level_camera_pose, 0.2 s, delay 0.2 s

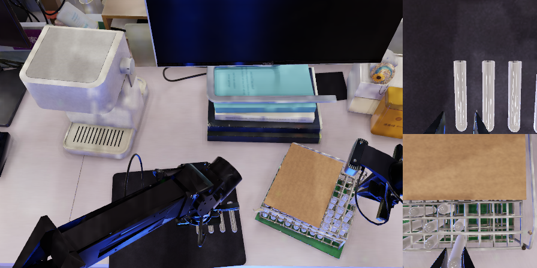R 302 741 338, -41 89 18, 45 2 89, 10. L -37 820 318, -4 97 24, 100 2 8, 22. Camera 866, -3 84 55, 100 4 0
R576685334459589518545502589010 L491705329496597524600502508022

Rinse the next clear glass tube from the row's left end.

R576692334459589518545502589004 L490712331496597524600502508021
